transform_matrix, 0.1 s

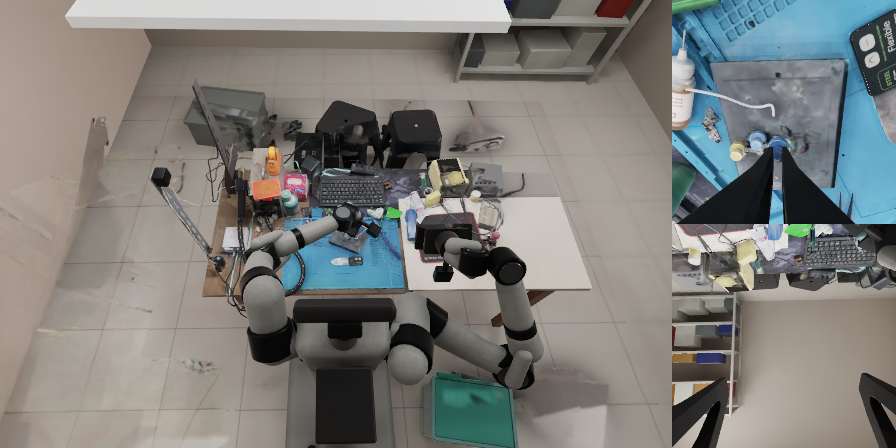R 274 -253 421, 78 -1 -62, 1 100 -1, 89. L 468 -48 49, 0 0 -100, -89 45 0, 6. Camera -186 15 1228, 51 -1 -86, -1 -100 0
right matrix: -0.621 0.009 0.784 0.274 0.000 1.000 -0.012 -0.253 -0.784 -0.007 -0.621 0.421; gripper: 0.089
left matrix: -0.455 -0.891 0.003 0.468 -0.891 0.455 -0.003 -0.048 0.001 -0.004 -1.000 0.049; gripper: 0.006

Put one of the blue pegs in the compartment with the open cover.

left matrix: -0.467 -0.884 0.002 0.472 -0.884 0.467 -0.001 -0.040 0.000 -0.002 -1.000 0.050; gripper: 0.005
